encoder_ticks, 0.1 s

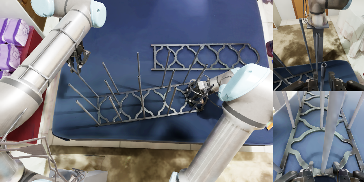R joints 66 -39 105 -127 -58 44, 537 -238 22, -17 65 -74, 97 25 0, 43. L joints 78 -61 76 -63 -97 -6, 493 299 369, -67 2 -75, 5 100 -2, 25. Camera 157 -40 1104, 34 9 -94, 11 -99 -5
2803,1602,3245,604,1387,2544,43,2933,1351,2908,1332,940,1981,25

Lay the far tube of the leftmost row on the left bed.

2803,1602,3245,604,1387,2544,42,2931,1342,2921,1327,939,1979,0
